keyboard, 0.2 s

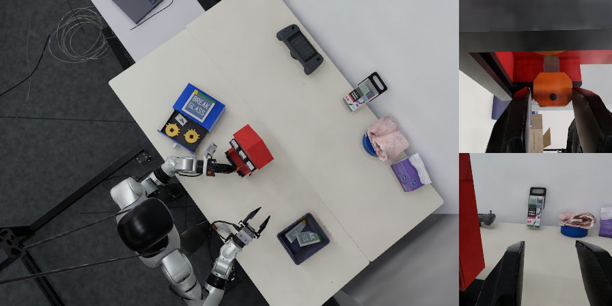R 114 1303 -11, 66 -15 74, 75 -1 -67, 34. L 14 1366 145, 100 -1 -8, -1 -100 -1, 27. Camera 1504, 0 99 15, 100 0 0

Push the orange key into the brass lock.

R> x1 L> d2 w2 j1 x13
